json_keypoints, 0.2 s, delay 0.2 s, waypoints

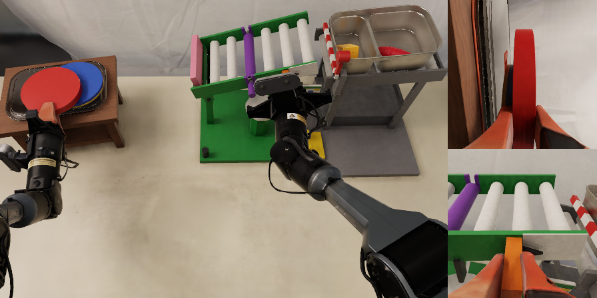R 514 -149 243, 96 -9 -26, -1 -95 31, 15. L 493 362 187, 99 15 -2, 2 0 100, 16. Camera -2 -8 849, 51 -1 -86, -2 -100 0
{"right": {"points": [398.9, -137.6, 274.1, 514.3, -132.0, 237.3, 514.1, -165.3, 248.0]}, "left": {"points": [374.5, 344.1, 189.3, 493.4, 361.9, 205.3, 492.8, 361.9, 169.4]}}

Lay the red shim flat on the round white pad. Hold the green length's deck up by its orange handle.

{"right": {"points": [398.9, -137.7, 274.0, 514.3, -139.2, 239.4, 514.1, -158.3, 245.5]}, "left": {"points": [349.8, 338.9, 205.9, 468.6, 356.6, 213.9, 468.3, 356.4, 193.9]}}
